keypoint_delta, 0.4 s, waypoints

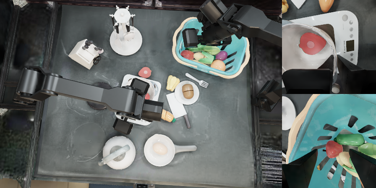R 205 800 363, -35 93 12, 93 32 20, 59. L -30 828 128, 6 99 14, -39 16 -91, 4. Camera 908, 0 98 21, 100 0 0

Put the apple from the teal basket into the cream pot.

R500500500504502501496499499 L501470499482506461516492542
